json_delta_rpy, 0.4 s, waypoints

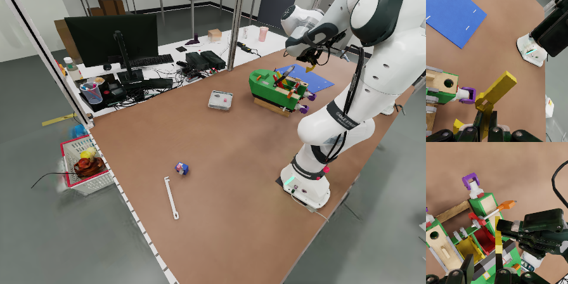R 322 -21 414, 10 49 -87, 17 85 50, 28. L 325 58 335, -32 -69 -65, -79 -18 59, 10. Camera -50 1170 752, 47 -48 -74, -66 -75 7

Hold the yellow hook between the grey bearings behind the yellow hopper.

{"right": {"position": {"x": -0.1, "y": 0.2, "z": -0.2}}, "left": {"position": {"x": -3.4, "y": -14.9, "z": -6.4}, "rotation": {"roll": -0.6, "pitch": -1.2, "yaw": -0.5}, "grip": 0.00}}
